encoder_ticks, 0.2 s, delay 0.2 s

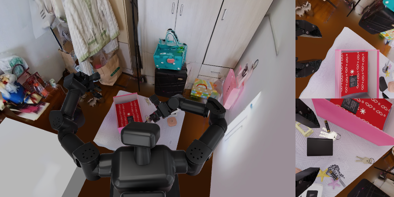R joints -84 -45 97 -105 -120 46 -44, 439 -97 65, 29 19 -94, 55 -83 0, 70. L joints -71 45 -57 -61 3 22 -86, 587 316 170, 8 -42 -90, -98 -19 0, 25. Camera -184 -10 1304, 53 -2 -84, -3 -100 1
1095,1541,3149,852,682,2575,1549,70,1236,2555,1395,1349,2081,2299,1075,25

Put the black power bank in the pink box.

1110,1558,3156,876,700,2562,1560,70,1236,2555,1395,1349,2081,2299,1075,26
